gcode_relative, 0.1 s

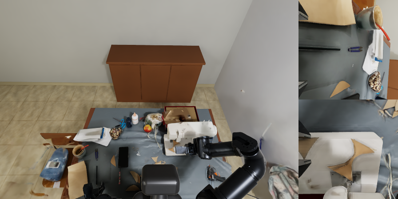R 412 -252 119, 40 9 -91, 92 3 40, 37. L 182 408 63, 81 18 -56, 22 -98 0, 94. Camera -80 44 1269, 65 0 -76, 1 -100 1

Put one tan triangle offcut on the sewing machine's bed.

T1 G91 G1 X4.8 Y0.8 Z-3.9 A0.0 B0.0 C0.0 S29.7
T2 G91 G1 X0.0 Y0.0 Z0.0 A0.0 B0.0 C0.0 S94.4
